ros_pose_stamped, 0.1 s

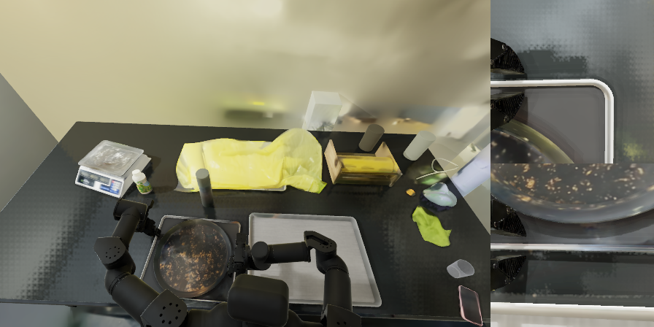R 265 93 23, -9 10 -99, 0 -99 -10, 23. L 428 559 23, 9 -10 -99, 1 -99 10, 22. Camera -42 39 1235, 65 4 -76, 9 -100 2
right_pose: {position: {x: 0.2646, y: 0.0926, z: 0.0225}, orientation: {x: -0.998, y: -0.004, z: 0.043, w: 0.051}}
right_gripper: {position: 0.0232}
left_pose: {position: {x: 0.4282, y: 0.5586, z: 0.0228}, orientation: {x: 0.998, y: 0.005, z: 0.044, w: 0.052}}
left_gripper: {position: 0.0219}

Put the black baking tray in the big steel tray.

right_pose: {position: {x: 0.2642, y: 0.0928, z: 0.0187}, orientation: {x: -0.998, y: -0.004, z: 0.044, w: 0.052}}
right_gripper: {position: 0.0234}
left_pose: {position: {x: 0.4274, y: 0.5576, z: 0.0187}, orientation: {x: 0.998, y: 0.004, z: 0.043, w: 0.052}}
left_gripper: {position: 0.0227}
